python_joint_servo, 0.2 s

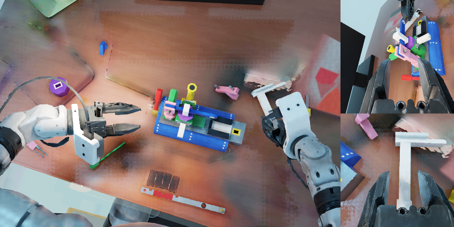R joints -44 -57 64 19 65 14 16, 360 -162 40, 57 45 -68, 62 -78 1, 37. L joints -45 86 -82 8 -25 -59 -11, 252 118 144, 37 -90 -24, -73 -12 -68, 36. Camera 97 3 961, 22 6 -97, 26 -96 0
right.servo_j([-0.775, -0.989, 1.120, 0.329, 1.130, 0.246, 0.288])
right.gripper.move(0.037)
left.servo_j([-0.793, 1.494, -1.435, 0.137, -0.431, -1.024, -0.195])
left.gripper.move(0.036)

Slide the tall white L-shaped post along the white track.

right.servo_j([-0.769, -0.993, 1.111, 0.332, 1.144, 0.240, 0.276])
right.gripper.move(0.038)
left.servo_j([-0.668, 1.610, -1.508, -0.067, -0.722, -0.988, -0.256])
